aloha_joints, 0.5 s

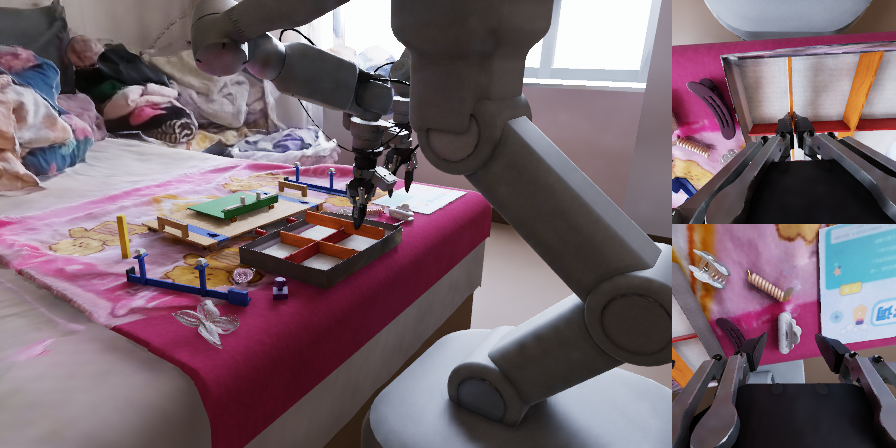R joints -141 -43 57 119 150 1 38, 278 -232 71, 0 0 -100, -12 -99 0, 69. L joints -2 -70 85 -112 37 20 72, 240 4 50, 13 1 -99, -10 100 0, 4. Camera -461 948 466, 59 -73 -33, -78 -63 0
[-0.038, -1.224, 1.483, -1.953, 0.648, 0.353, 1.260, 0.04, -2.468, -0.751, 0.990, 2.076, 2.616, 0.011, 0.667, 0.69]

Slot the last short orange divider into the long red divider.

[-0.044, -1.239, 1.510, -1.920, 0.624, 0.326, 1.225, 0.00, -2.468, -0.751, 0.990, 2.076, 2.616, 0.011, 0.667, 0.70]
